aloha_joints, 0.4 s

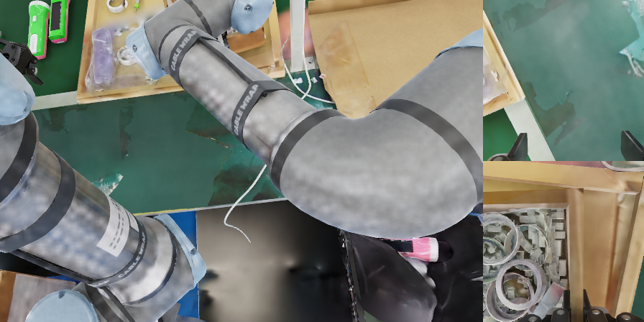R joints -36 -144 -53 -65 86 115, 626 298 68, 14 7 -99, -87 -47 -16, 12. L joints -33 -97 -116 -58 90 151, 372 635 122, 0 0 -100, -100 6 0, 87. Camera 87 2 763, 35 23 -91, 27 -95 -13
[-0.573, -1.685, -2.020, -1.007, 1.567, 2.627, 1.00, -0.629, -2.507, -0.920, -1.138, 1.499, 2.009, 0.14]

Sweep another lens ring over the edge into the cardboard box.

[-0.573, -1.685, -2.020, -1.007, 1.567, 2.627, 1.00, -0.629, -2.514, -0.929, -1.121, 1.499, 2.009, 0.00]
